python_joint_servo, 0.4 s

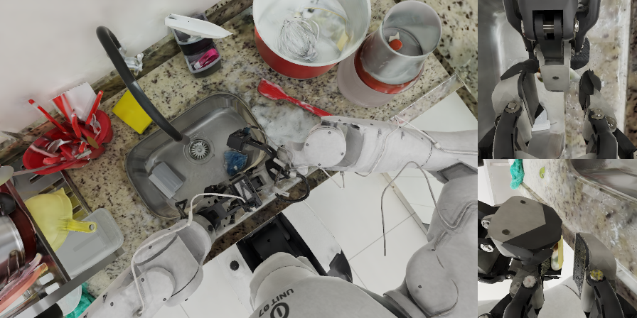R joints -38 -26 35 -123 44 22 40, 327 -40 324, 10 88 -47, 13 -48 -87, 23. L joints 7 -51 -15 -122 17 -13 -62, 325 -32 331, 12 -57 -81, -99 3 -16, 37. Camera 355 -72 937, 5 -3 -100, -56 -83 0
right.servo_j([-0.656, -0.448, 0.603, -2.149, 0.775, 0.387, 0.703])
right.gripper.move(0.023)
left.servo_j([0.127, -0.894, -0.254, -2.121, 0.289, -0.230, -1.078])
left.gripper.move(0.037)

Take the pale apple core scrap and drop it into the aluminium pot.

right.gripper.move(0.003)
left.gripper.move(0.035)
